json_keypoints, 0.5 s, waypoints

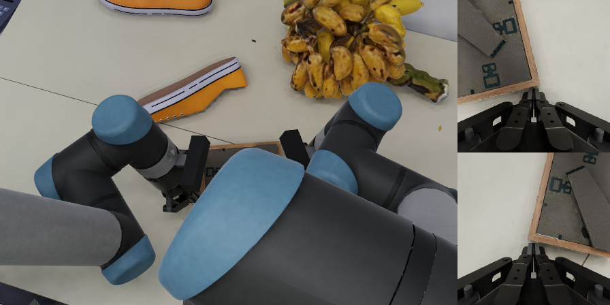R 468 -159 32, -18 27 -95, 83 56 0, 1. L 399 28 28, 3 -31 -95, -99 -12 0, 1. Camera 100 -140 941, 40 13 -91, 30 -95 0
{"right": {"points": [489.6, -191.1, 146.2, 459.3, -165.2, 32.5, 477.0, -153.4, 32.4]}, "left": {"points": [394.6, 65.2, 142.4, 388.0, 27.0, 28.3, 409.2, 29.5, 28.2]}}

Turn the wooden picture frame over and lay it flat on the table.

{"right": {"points": [490.5, -187.6, 157.7, 460.5, -160.8, 44.2, 477.1, -149.5, 44.3]}, "left": {"points": [397.1, 61.4, 157.2, 392.4, 21.5, 43.7, 412.3, 23.8, 43.8]}}
